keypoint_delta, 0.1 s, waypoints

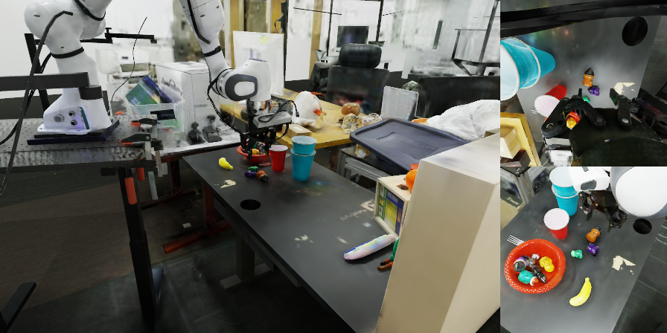R 35 442 1106, 2 100 4, -88 4 -48, 67. Camera 548, 0 40 92, 100 -1 0

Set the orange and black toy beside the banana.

R518519501495502499503500503
